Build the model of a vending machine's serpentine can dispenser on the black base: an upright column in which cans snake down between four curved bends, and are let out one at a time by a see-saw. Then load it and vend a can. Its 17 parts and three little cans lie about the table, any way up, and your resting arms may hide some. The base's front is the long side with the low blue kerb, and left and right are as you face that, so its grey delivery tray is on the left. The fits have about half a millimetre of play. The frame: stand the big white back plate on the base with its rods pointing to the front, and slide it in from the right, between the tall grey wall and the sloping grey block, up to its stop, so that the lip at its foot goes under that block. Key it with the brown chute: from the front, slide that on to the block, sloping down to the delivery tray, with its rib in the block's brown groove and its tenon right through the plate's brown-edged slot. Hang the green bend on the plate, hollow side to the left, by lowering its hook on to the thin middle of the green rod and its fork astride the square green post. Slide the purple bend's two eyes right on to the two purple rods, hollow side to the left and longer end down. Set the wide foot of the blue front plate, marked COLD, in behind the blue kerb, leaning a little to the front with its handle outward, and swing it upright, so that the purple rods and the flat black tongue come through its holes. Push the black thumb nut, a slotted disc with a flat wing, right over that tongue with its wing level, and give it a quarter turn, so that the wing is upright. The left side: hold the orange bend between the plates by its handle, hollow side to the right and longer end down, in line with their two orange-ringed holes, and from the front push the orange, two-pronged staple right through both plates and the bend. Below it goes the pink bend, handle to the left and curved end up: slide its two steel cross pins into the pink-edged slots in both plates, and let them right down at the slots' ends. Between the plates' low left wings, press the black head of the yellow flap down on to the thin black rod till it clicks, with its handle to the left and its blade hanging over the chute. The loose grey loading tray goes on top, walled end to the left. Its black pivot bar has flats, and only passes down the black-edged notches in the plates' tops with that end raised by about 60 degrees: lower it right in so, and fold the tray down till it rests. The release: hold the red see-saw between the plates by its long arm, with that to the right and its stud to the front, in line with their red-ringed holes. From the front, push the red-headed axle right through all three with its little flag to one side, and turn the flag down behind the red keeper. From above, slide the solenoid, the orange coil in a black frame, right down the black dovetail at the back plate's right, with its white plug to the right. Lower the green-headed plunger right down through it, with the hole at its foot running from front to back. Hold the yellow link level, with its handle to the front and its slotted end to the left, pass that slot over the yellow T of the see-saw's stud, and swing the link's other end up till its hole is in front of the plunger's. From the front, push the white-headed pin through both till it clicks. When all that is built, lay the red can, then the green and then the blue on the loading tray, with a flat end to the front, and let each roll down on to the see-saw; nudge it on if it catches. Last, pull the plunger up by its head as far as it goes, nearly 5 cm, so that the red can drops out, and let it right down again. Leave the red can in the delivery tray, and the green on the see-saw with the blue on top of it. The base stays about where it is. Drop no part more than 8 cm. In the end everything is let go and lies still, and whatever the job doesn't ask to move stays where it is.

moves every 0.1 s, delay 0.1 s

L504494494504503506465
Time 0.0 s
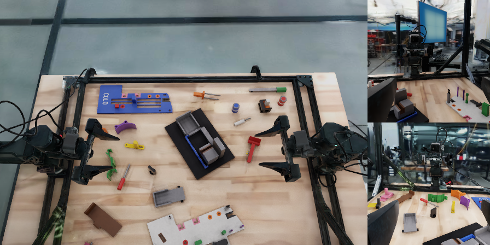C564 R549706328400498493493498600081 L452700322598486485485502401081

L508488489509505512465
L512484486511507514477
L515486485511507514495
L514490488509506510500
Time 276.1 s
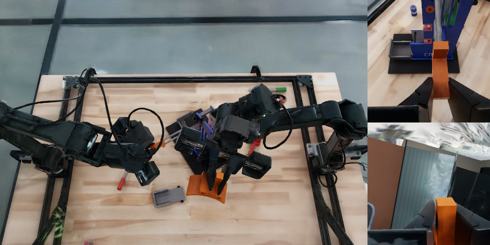C564 R508638281477476406406481528012 L479701326561571534549499413013

R492510491
R492510491499500498490
R494507494
R494508493500500498490
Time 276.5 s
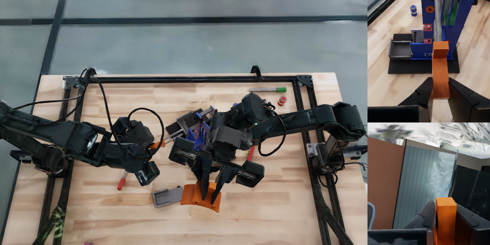C564 R505642278477476406405483527012 L479701326561571534549499413013

R494509492
R493511491500499499490
R493511492500499498490
R493511491
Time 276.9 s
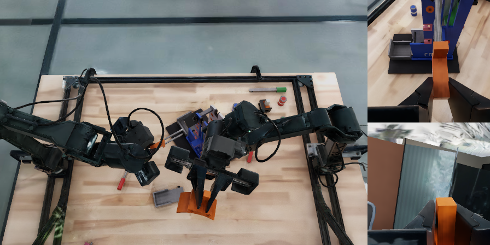C564 R503646274477476406405485527012 L479701326561571534549499413013

R493510492500500499490
R493510492499500498490
R495507494
R495508493
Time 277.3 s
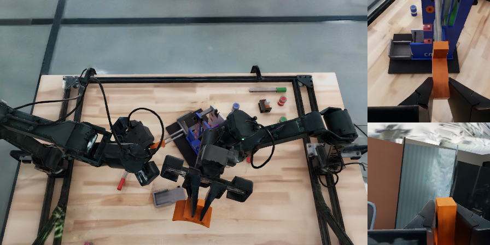C564 R500650271477477406404488527012 L479701326561571534549499413013

R494510492500500499490
R494511492
R494511492500500498490
R493511491
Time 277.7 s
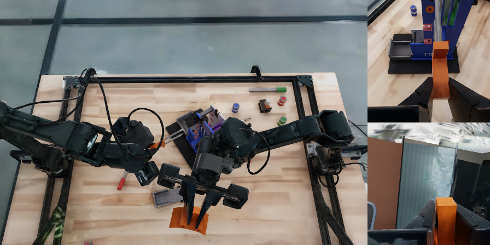C564 R498654268476477406404490527012 L479701326561571534549499413013

R493512492501500498490
R493512492
R496508493
R495509494500501499490
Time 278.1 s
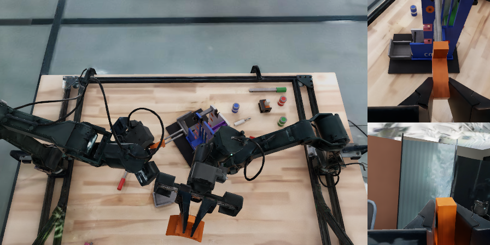C564 R496659265476478405404492526012 L479701326561571534549499413013

R495510494
R494512493
R494513493500501498490
R494512492
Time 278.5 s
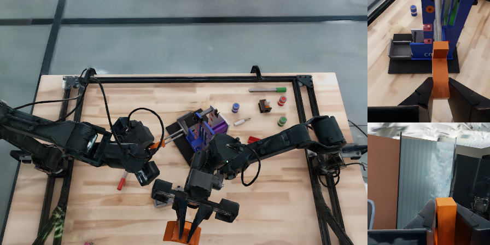C564 R494663262475479406404493527012 L479701326561571534549499413013

R493512493
R494512493501500499490
R496508494
R495509495500501499490
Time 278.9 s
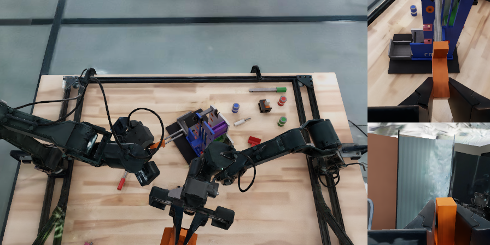C564 R492667260474480406404495528012 L479701326561571534549499413013

R494511496
R493513495500502499490
R494513495
R494513495501502499490
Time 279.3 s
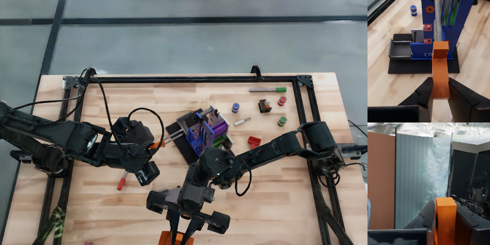C564 R490672258472480406405496530012 L479701326561571534549499413013

R493513495
R493512495
R495510496501501499490
R495509498
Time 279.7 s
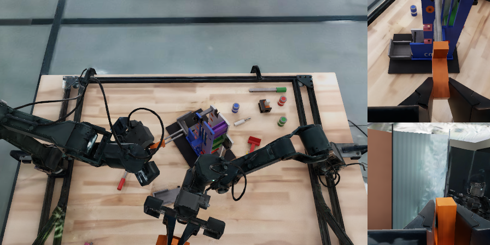C564 R487677256470481407405496532012 L479701326561571534549499413013

R494512499501502499490
R493513499
R493514499500503499490
R492514500
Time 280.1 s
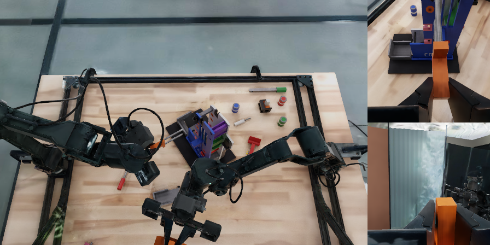C564 R485682256467483407406498534012 L479701326561571534549499413013

R492514500501502499490
R493514499501502499490
R495510500
R495510501501502499490
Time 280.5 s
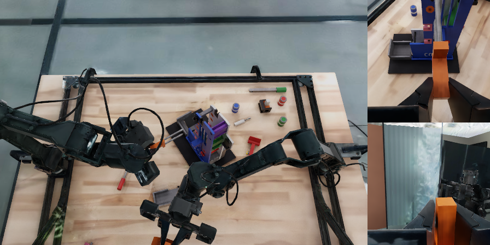C564 R482687256464484408407498537012 L479701326561571534549499413013

R494512502501502499490
R494514503501503499490
R494515503501503499490
R494515503501503498490
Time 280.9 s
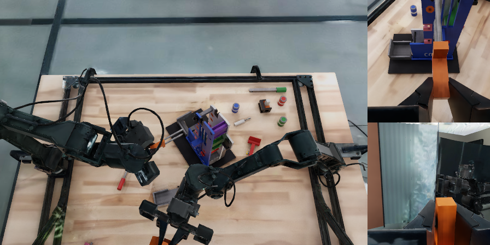C564 R480692256461486409408499539012 L479701326561571534549499413013

R494514503
R494514503501502498490
R495511503
R497511503501502499490
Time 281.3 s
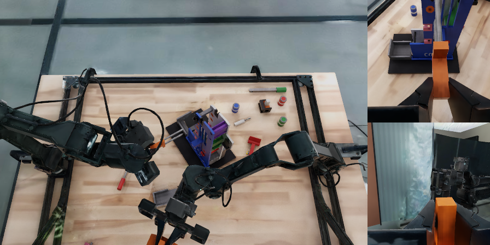C564 R478698258458488410409501542012 L479701326561571534549499413013

R497513504501502499490
R497514505501503499490
R497515505501503499490
R497514505501502499490
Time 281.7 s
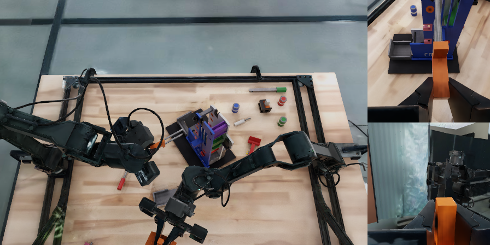C564 R477703260455489411411502545012 L479701326561571534549499413013

R497514505501502499490
R497515505502502499490
R498513504
R499511503501501499490
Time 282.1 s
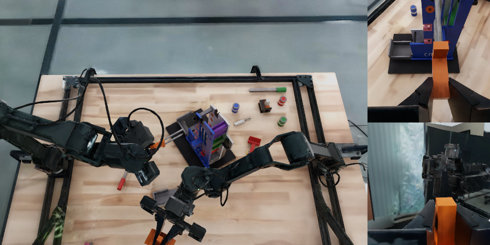C564 R476708262452492413412502548012 L479701326561571534549499413013

R501514503502502499490
R501515504
R501515504502501501490
R501515504502501501490
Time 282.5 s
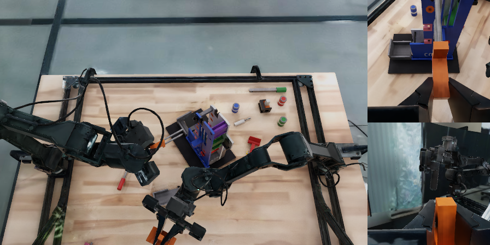C564 R476713263450494414413501550012 L479701326561571534549499413013

R501515504503502500490
R501515503
R501512503502501500490
R502512502502500501490
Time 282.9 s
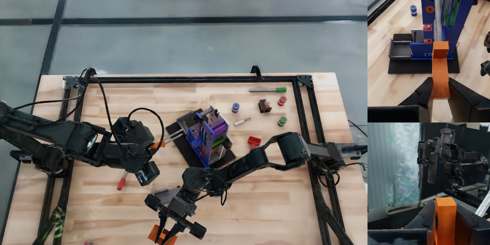C564 R477719265449497414414500551012 L479701326561571534549499413013

R503513501503500502490
R503516500503500502490
R503515500503500502490
R503515500503500502490
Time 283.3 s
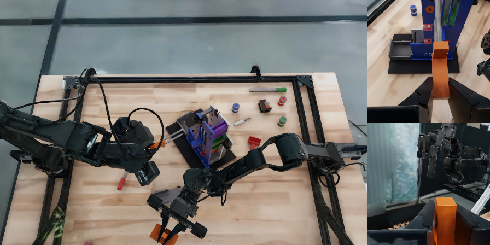C564 R478724265448499414414496552012 L479701326561571534549499413013

R503515501503500502490
R503515500503500502490
R503513500
R503512499502500501490
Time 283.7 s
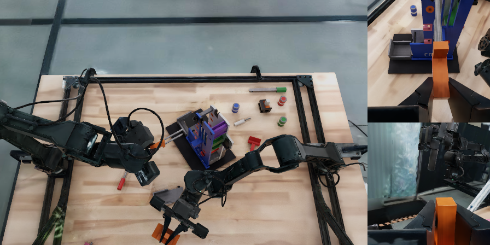C564 R479730266448501414415492552012 L479701326561571534549499413013

R503512499503499501490
R503512499503499502490
R502511499
R502510499502500501490
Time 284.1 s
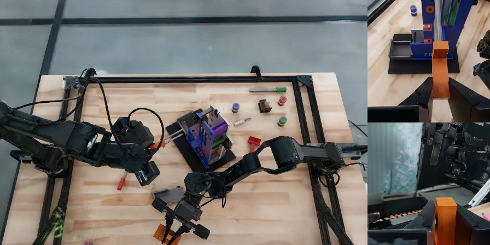C564 R480734265449502414415488551012 L479701326561571534549499413013

R503509500
R502509500502500501490
R502508499
R502507499502499501490
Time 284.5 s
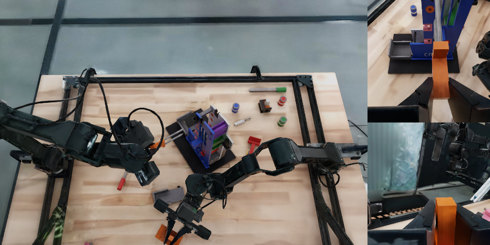C564 R481738265449504414414487550012 L479701326561571534549499413013

R501504499
R501505499
R500505500
R500505499
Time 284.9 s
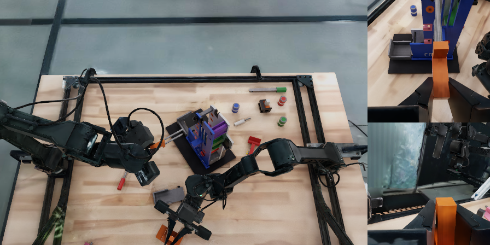C564 R481740265449505414414485550012 L479701326561571534549499413013

R500504499
R501505499
R500505500
R500504500
